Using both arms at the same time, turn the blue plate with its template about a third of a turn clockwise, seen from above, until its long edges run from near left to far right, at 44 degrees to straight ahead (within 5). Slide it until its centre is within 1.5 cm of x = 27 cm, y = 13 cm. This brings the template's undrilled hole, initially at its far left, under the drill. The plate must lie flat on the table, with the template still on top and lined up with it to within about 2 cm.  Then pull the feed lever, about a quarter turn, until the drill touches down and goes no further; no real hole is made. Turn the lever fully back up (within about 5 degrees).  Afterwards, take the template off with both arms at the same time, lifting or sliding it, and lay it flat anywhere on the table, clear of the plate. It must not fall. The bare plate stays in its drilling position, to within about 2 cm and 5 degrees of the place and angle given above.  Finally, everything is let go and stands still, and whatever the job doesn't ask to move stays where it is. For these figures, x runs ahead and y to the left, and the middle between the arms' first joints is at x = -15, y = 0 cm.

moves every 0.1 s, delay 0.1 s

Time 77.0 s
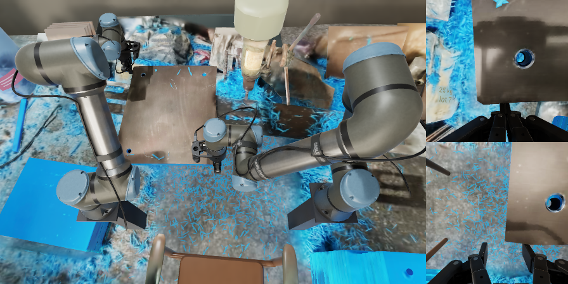C563 R499749349501600501495499600055 L384747482499600500500500400001

R493500493 L506500504500503499500
R493500493500503500500 L507500504500503499500
R492501492500503500500 L508500505500504499500
R491500492500504500500 L509500505500504500500
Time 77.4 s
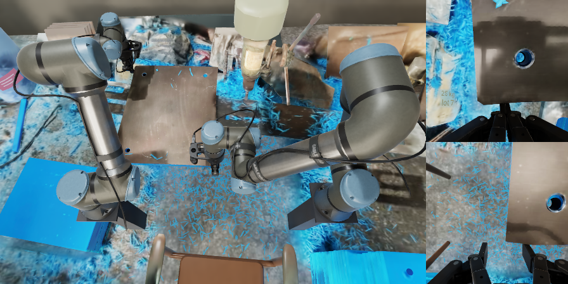C563 R496749346500600501498499600055 L386747484500600500495500400001

R491500491500504500500 L510501505500504500500
R491500491500504500500 L510501505500504500500
R492501491500504500500 L511501505500504500500
R492501491500504500500 L512500505500504500500
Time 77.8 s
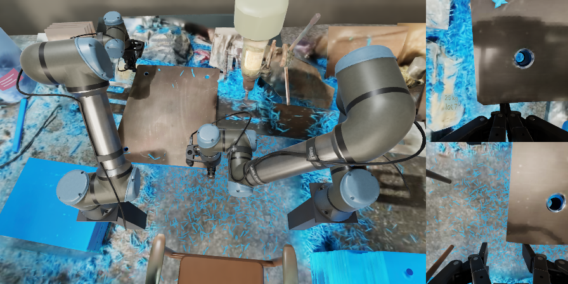C563 R493749343500600501503499600055 L389747486500600500491500400001

R492500491500504500500 L513500505500504500500
R493500492500504500500 L512500505499504500500
R494501493500504500500 L512501505500504500500
R494501493500503500500 L512501504500503500500
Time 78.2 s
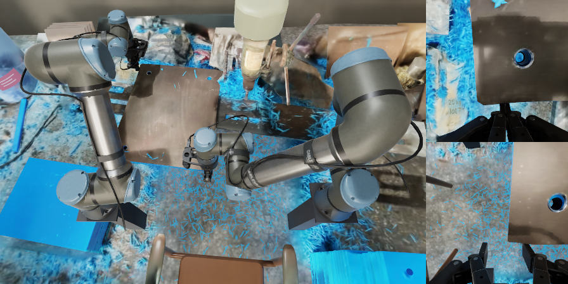C563 R490749340500600501508499600055 L393747488500600500486500401001

R494501493500503500500 L513501503500503500500
R494500493500503500500 L513501503499503500500
R495500495500504499500 L512501503500503499500
R495500495500504499500 L512501503500503499500
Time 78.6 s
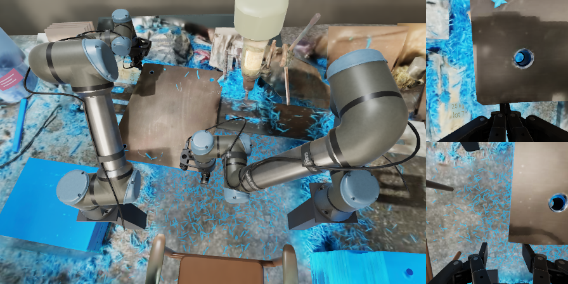C563 R488749338500600501512499599055 L396747489499600500482500402001

R496501496500506500500 L512501503500503499500
R495501496500508500500 L513501502499503500500
R495501497500511500500 L513501502500503500500
R495501498499512499500 L513501502500503500500
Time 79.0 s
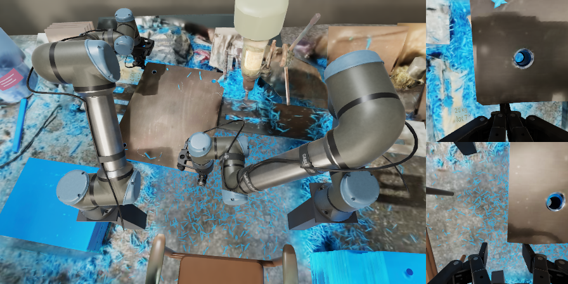C563 R486749336500600501522499598055 L400747490500600500479500402001

R496501499500513500500 L512501502500503500500
R496501499500514500500 L512501502500503500500
R496501500500514500500 L512501502500503500500
R495501500500514499500 L512502502500503500500
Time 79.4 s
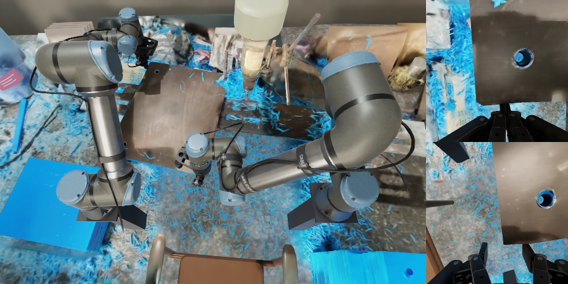C563 R484749335500600501538499592055 L404747491500600500475500403001

R496501501500514499500 L512502502499503500500
R496501501500515500500 L512502502
R497501501500514500500 L513501502500503499500
R496500500500513500500 L512501501
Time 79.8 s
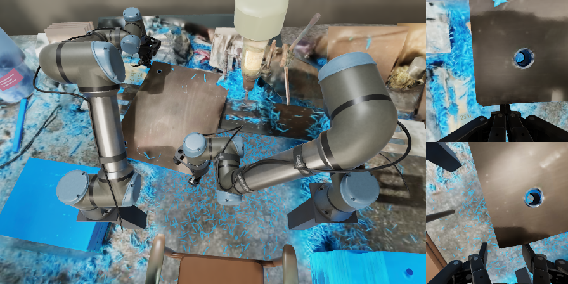C563 R482749335500600501554499584055 L408748492499600500472500404001

R497501500500512499500 L512501501500503499500
R498501500500511499500 L512502501
R498501500500509499500 L513502501499503500500
R498501500500508500500 L513501501
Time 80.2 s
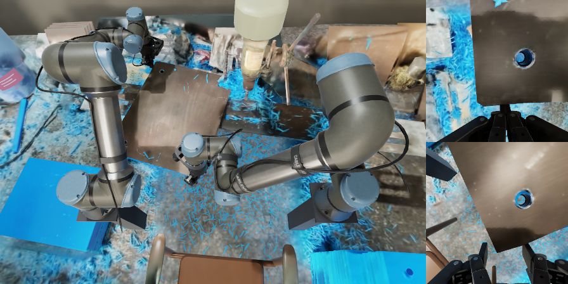C563 R480749335501600501565499576055 L411748493500600500470500405001

R498501499500507500500 L512500501500503500500
R498501498500506500500 L512501501
R499501497500504499500 L512501501500503500500
R499501497500503499500 L512501501
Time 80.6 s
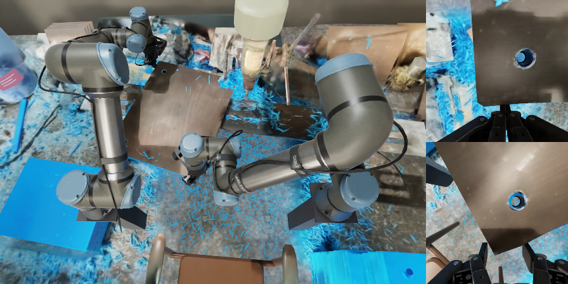C563 R479749335500600501571499571055 L415748493500600500467500406001

R499501497 L512500501500503500500
R499501497500502500500 L511501501
R500501497500503500500 L512501500500503500500
R499501497500503500500 L511501500
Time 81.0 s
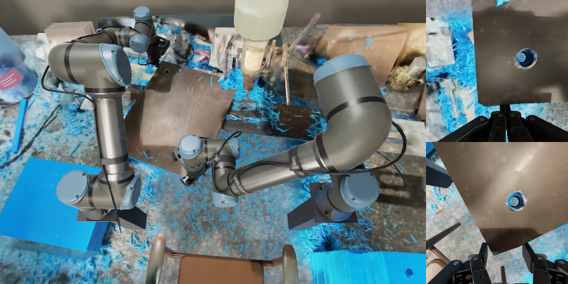C563 R478749334500600501573499569055 L419748494500600500464500407001

R500502497 L512500500500503500500
R499502497500502499500 L512500501
R499501497 L512500501500503499500
R499501498500503499500 L512501500
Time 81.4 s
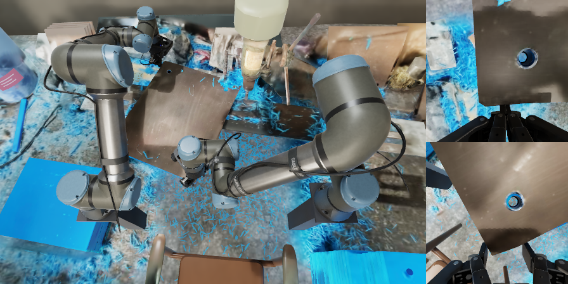C563 R477749332501600501575499567055 L422748494499600500462500408001

R500501498 L511501500499503499500
R500501498500503500500 L512501500
R500501498 L512501500499502500500
R499501498500502500500 L512501500500502500500
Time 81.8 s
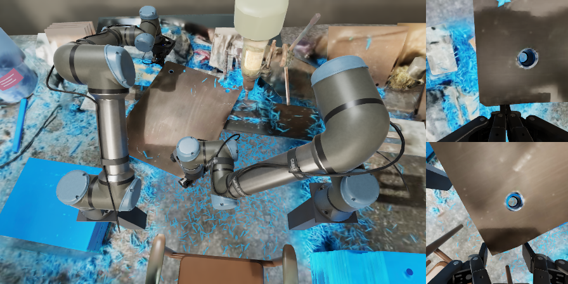C563 R477749331500600501576499565055 L425748494500600500459500409001

R500501498500502499500 L512501500
R499501498 L511501500500503500500
R500501498500503499500 L512501500
R499502499 L512501500500503500500
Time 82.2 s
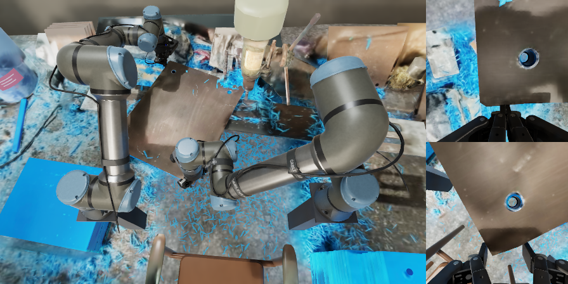C563 R476749330501600500578499563055 L429748495500600500457500410001

R500501499500503500500 L512500500
R499501499 L512500500500502500500
R500501498500502500500 L511501500500502500500
R500501499500502499500 L511501500500502500500
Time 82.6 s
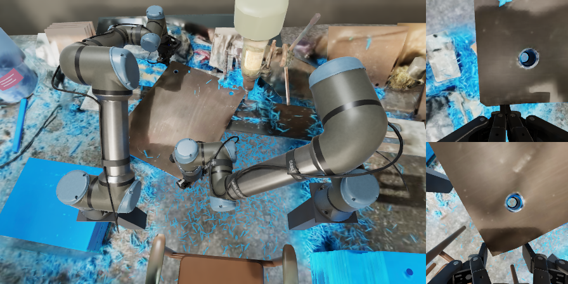C563 R475749330500600500579500561056 L433748495499600500455500411001

R499501499 L511501500499503499500
R499501499500502499500 L512501500
L509501499
R500501500501502500500 L508501499500501500500
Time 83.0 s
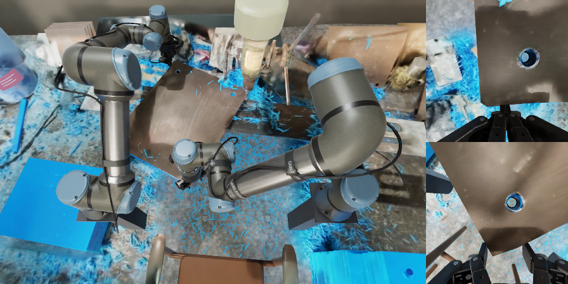C563 R475749329501600500581499559056 L436748495500600500452500412001

R500501500 L507501499
R500501500 L509501500500502500500
R500502500500501500500 L508500500
L508501499
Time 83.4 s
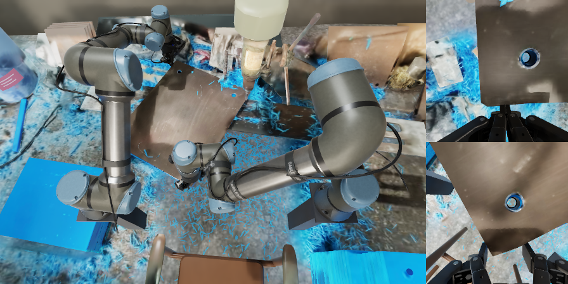C563 R474749328500600501581499558056 L438748496500600500451500413001

R500501500500502499500 L507501499
L507501499500501500500
R500501501 L506501499
L506501499
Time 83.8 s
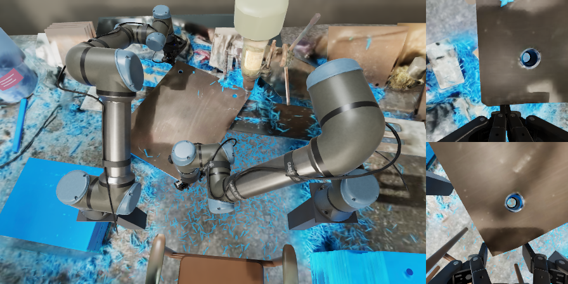C563 R474749328501600500582499557056 L439748496500600500450500413001

R500502501500501500500 L506501499499501500500
L506501499
R500501501 L505501499500502500500
R501501501 L505501499
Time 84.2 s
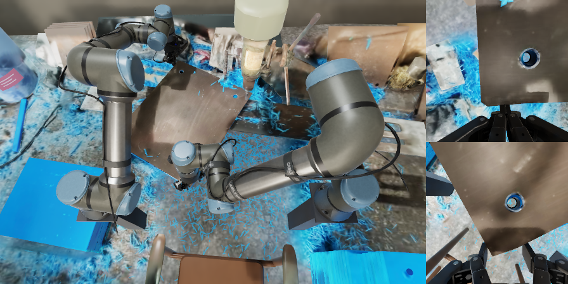C563 R473749328500600500583500556056 L440747496500600500450500414001

R502501501500501499500 L504501499
R501501501 L504501498
R501502501 L504501499
R501502501500501500500 L505501499
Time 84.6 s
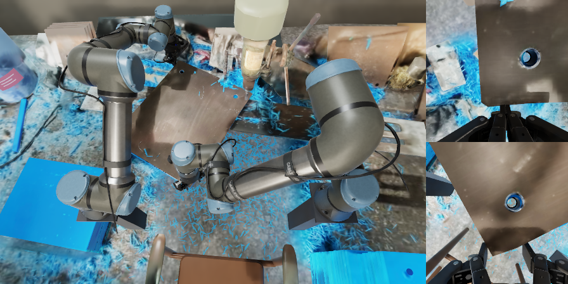C563 R473749328501600500583499556056 L441748496499600501449500414001

R501501501 L505501499
L506501499499501500500
R501501501501501499500 L505501499
L505501499
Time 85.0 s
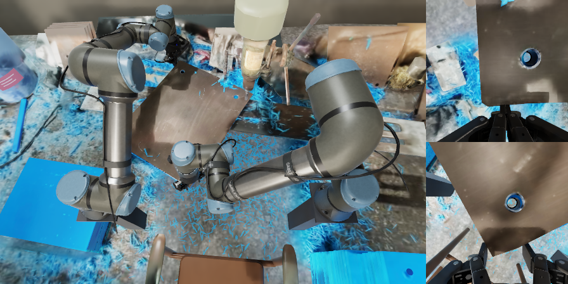C563 R473749327500600500583500555056 L442748496499600500448500414001

R501501501 L504501498
R502501501 L503501499
R502501502 L503501499
R502501502 L502501499
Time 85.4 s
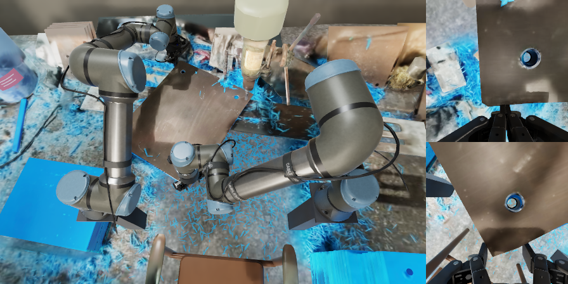C563 R473749327501600501584499555056 L443748496499600500448500414001

R502501502 L502501499
R502501502 L502501499
R502501502 L502501499
R502501502 L502501499
R502501502 L502501499
R502501502 L502501499
R502501502 L502501499
R502501502 L502501499
R502501502 L502501499
R502501501 L503501499
R502501501500499500500 L505501499500499499500
R502501501 L506501499
L507501498
R501500501500501499500 L508501498500501500500
L509501498
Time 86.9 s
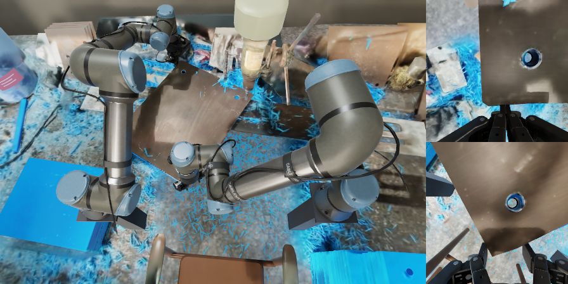C563 R473750327500600500583499555056 L444747496500600500449500414001

R501501501500502499500 L510501498499502500500
R501501500 L509501499
R500501500500502500500 L511502499499502500500
R500501500500502500500 L512502499500502500500
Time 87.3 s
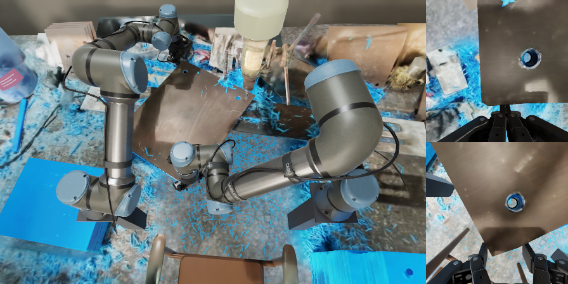C563 R473749327501600500584499554056 L447747496500600500447500415001

R499501500500503500500 L512501499500503500500
R499501500 L511501499500503500500
R498501500501503500500 L512501499500503499500
R497501500 L512501500500503499500
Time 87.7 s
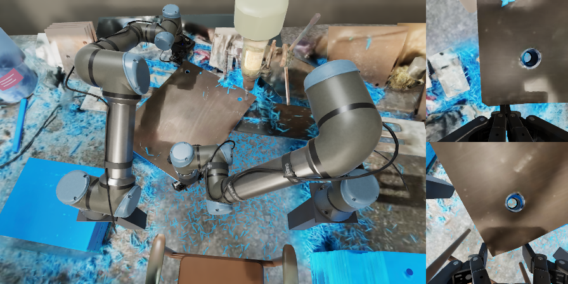C563 R472750326501600500586499551056 L450747496499600500445500417001

R496501500500503500500 L513501500
R496500501500503500500 L512501500499503500500
R496500501500503500500 L512501500
R496500501500503500500 L512501501499503500500
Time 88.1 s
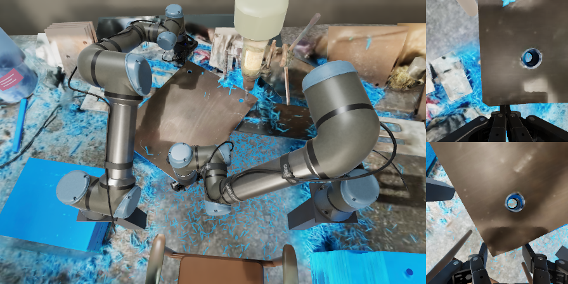C563 R471750326500600500588499548056 L454747497500600500442500419001

R494501502500503499500 L512501501500503500500
R494501502500504499500 L512501501500504500500
R496501502 L508501500
R497500503 L508501500500502500500
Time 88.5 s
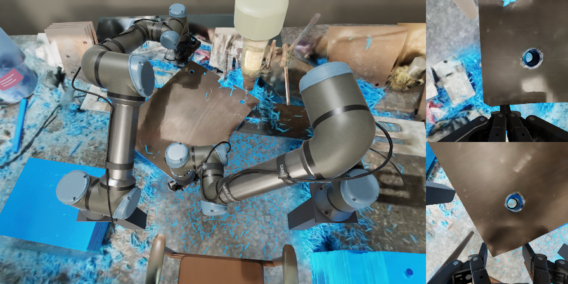C563 R468750326501600500589499545056 L457747498500600500439500421001

R496500503500502500500 L508501500500502500500
R495500504 L509501501
R495501504500503500500 L508502500499502500500
R496501504 L507502500499502500500
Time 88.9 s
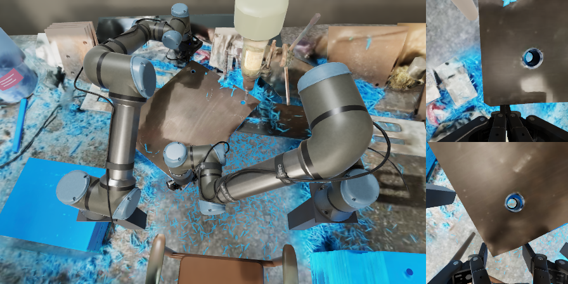C563 R467750327501600500590499543056 L459747498500600500438500422001

R496501504501502500500 L507502500
R497500503 L507501500500502500500
R497500504501502500500 L507501500
R497500503 L506501500500502500500
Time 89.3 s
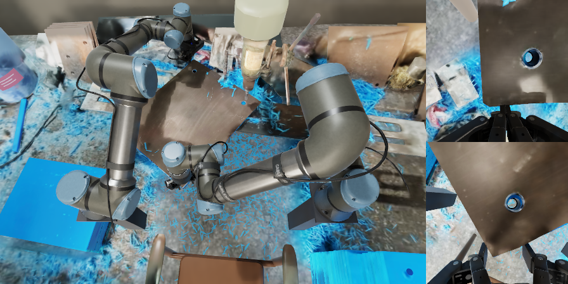C563 R466750327501600500591499541056 L461747499499600500436500423001

R497500504 L505501500
R498500504500501500500 L505501500499502500500
R498501504 L504501499
R498501503500502500500 L504501500
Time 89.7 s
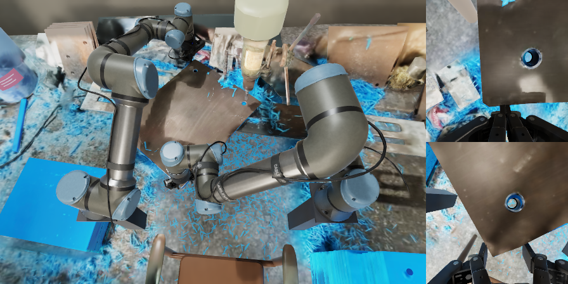C563 R465750328501600500592499540056 L462747499499600500434500424001

R499501503 L504501499
R499500503 L504501500
R499500503 L504501499500501500500
R499500504 L505501500
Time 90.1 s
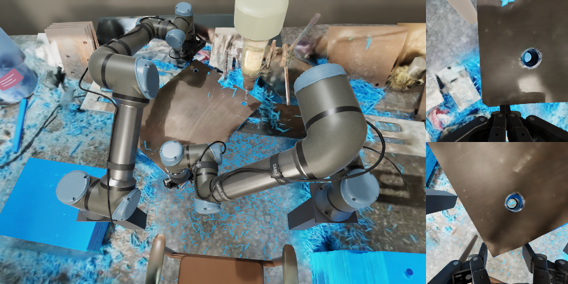C563 R464750328501600500592499539056 L463747500499600500434500425001

R498500504500501500500 L504501500
R498501504 L504501500500501499500
R498501504 L504501499
R499501503501501500500 L504502499
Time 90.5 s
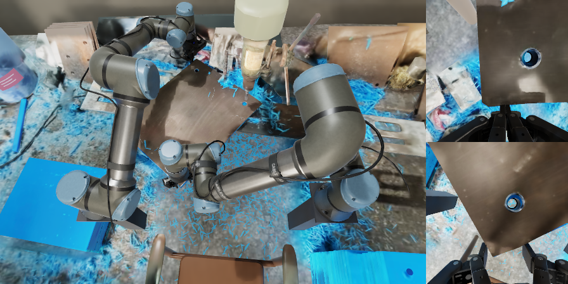C563 R463750328501600500592499539056 L464747500500600500433500425001

R499500503 L504501499499501500500
R500500503 L503501499
R500500503 L503501499
R500501503 L502501499
